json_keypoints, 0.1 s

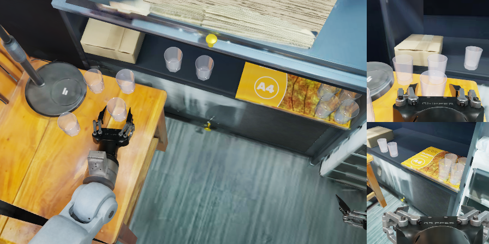R 295 -339 128, 78 19 -60, 26 -97 2, 104. L 571 222 48, 91 -16 -37, -18 -98 0, 62. Camera 124 84 1196, 33 -3 -95, -9 -100 0
{"right": {"points": [201.9, -362.5, 199.7, 279.4, -279.7, 126.5, 311.2, -399.1, 129.5]}, "left": {"points": [462.0, 241.6, 93.2, 564.2, 181.4, 48.2, 578.8, 262.4, 48.3]}}

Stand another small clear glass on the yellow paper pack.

{"left": {"points": [464.7, 242.9, 92.1, 570.3, 199.5, 47.3, 578.7, 248.9, 47.3]}}
